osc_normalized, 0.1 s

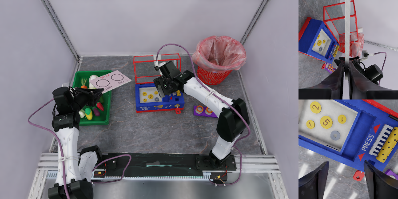R 338 -52 157, 46 28 -84, 50 -87 -1, 60. L 272 258 274, 87 -31 -37, 34 -15 93, 6. Camera -159 7 949, 49 3 -87, 1 -100 -3

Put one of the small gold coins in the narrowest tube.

[-0.005, 0.049, -0.029, -0.004, 0.000, -0.006, -0.48, -0.009, 0.022, -0.003, 0.002, 0.008, 0.027, 1.00]
